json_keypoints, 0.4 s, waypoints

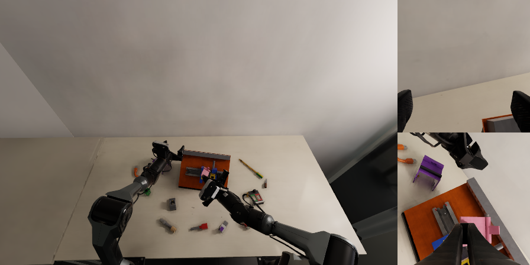R 307 -17 229, 77 51 -38, 63 -54 56, 7. L 507 142 204, 91 -37 -19, -36 -93 7, 96. Camera -52 34 926, 67 -2 -74, -1 -100 2
{"right": {"points": [214.2, -77.6, 274.5, 298.6, -9.7, 221.2, 315.6, -24.3, 236.3]}, "left": {"points": [397.5, 185.5, 227.4, 485.8, 87.6, 208.1, 527.7, 195.5, 200.5]}}

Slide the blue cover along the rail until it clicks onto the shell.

{"right": {"points": [214.3, -77.7, 200.6, 312.1, -31.5, 147.7, 320.6, -33.0, 165.8]}, "left": {"points": [379.4, 163.8, 215.2, 413.9, 47.4, 160.0, 499.0, 104.6, 215.7]}}
